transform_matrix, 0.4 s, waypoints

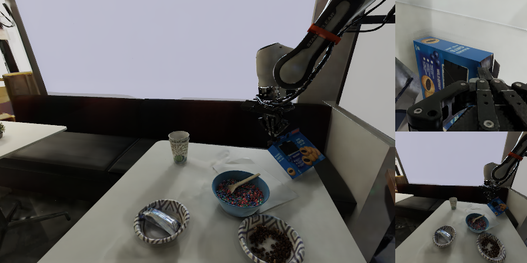R 471 -210 134, -17 -10 -98, 92 -38 -12, 2. Camera 320 531 466, 53 -75 -39, -82 -57 -2
matrix: 0.356 0.920 -0.167 0.471 0.921 -0.375 -0.101 -0.210 -0.156 -0.117 -0.981 0.134; gripper: 0.002

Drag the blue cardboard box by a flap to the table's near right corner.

matrix: 0.345 0.904 -0.252 0.539 0.929 -0.367 -0.046 -0.230 -0.135 -0.218 -0.967 0.074; gripper: 0.000
